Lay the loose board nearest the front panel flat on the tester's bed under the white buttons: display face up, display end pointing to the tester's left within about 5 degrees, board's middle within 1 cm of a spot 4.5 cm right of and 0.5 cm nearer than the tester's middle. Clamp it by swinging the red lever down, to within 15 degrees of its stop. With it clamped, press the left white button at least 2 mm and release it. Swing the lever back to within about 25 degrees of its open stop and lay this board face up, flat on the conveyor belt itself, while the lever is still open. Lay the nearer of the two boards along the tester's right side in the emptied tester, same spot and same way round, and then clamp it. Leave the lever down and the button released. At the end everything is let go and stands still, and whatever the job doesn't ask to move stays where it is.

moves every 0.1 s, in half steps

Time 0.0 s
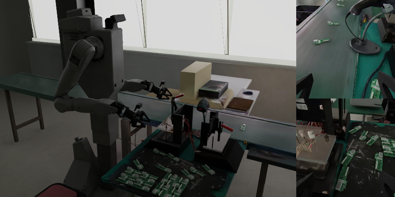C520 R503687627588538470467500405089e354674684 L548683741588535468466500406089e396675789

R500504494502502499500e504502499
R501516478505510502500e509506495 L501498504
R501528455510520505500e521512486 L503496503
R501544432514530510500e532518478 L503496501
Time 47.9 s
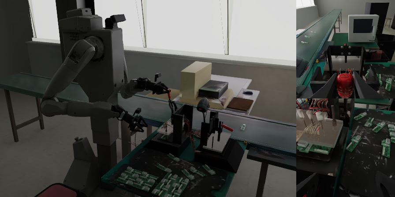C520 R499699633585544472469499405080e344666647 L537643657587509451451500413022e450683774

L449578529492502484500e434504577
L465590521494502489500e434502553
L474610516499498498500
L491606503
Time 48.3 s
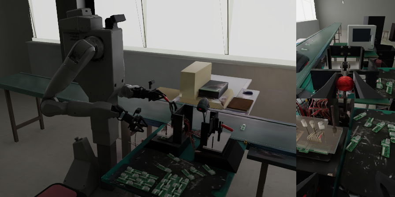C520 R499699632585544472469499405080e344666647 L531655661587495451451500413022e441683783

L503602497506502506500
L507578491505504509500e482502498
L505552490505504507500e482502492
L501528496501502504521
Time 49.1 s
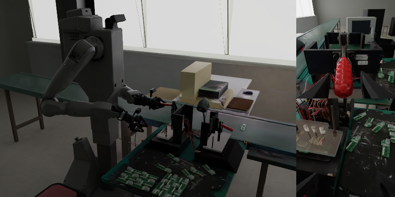C520 R499699632585544472469499405080e344666647 L532668659586500450450501414041e439683784

L498504501
hold
L486502507500500500505
L472502516500500500505
L457500539501500504516
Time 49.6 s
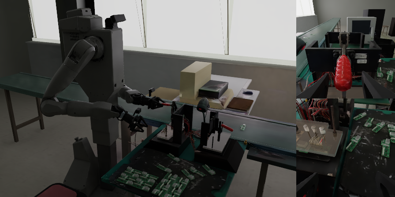C520 R499699632585544472469499405080e344666647 L529668661587500450450500413048e437683786

Re501498496 L469502532503500503514e485494540
Re501498496 L485504518503500501509e513494531
Re499500498 L498504501e537496521
L488492526502500499500
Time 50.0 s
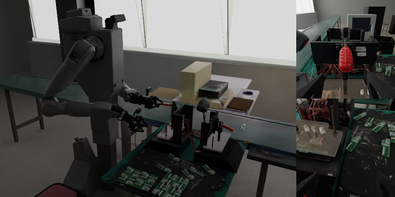C520 R499699632585544472469500405080e344666646 L525668665586502450450500413058e437682792

L501488557506500504512
L513490578509500512512
L526496571509500512515e481488547
L523490558507500508509e482490534
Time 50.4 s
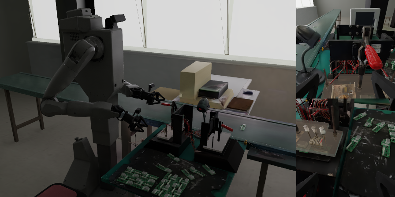C520 R499699632585544472469500405080e344666646 L529666678586510451450501413074e437680802

L507498538505500509508
L499500520503504508500
L502500512
L505500509
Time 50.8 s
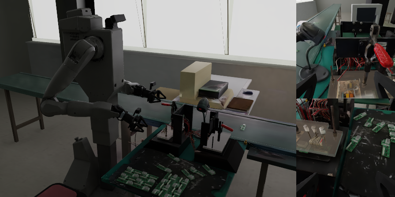C520 R499699632585544472469500405080e344666646 L530666682585514450450500414079e436679804

hold
hold
hold
hold
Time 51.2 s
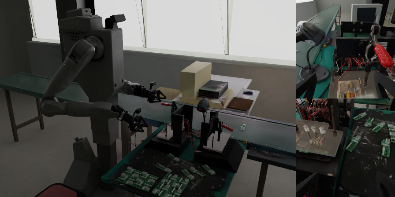C520 R499699632585544472469500405080e344666646 L530666682585514450450501414079e436679804

hold
hold
hold
hold
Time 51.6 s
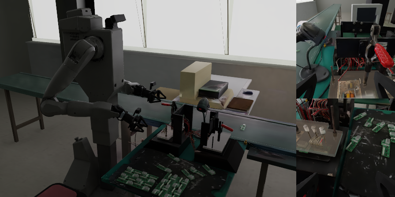C520 R499699632585544472469500405080e344666646 L530666682585514450450501414079e436679805

hold
hold
hold
hold
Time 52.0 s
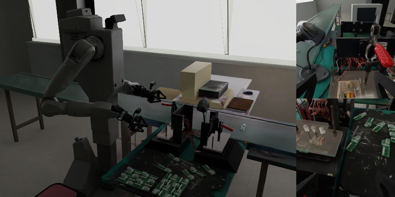C520 R499699632585544472469500405080e344666646 L530666682585514450450501414079e436679805

done
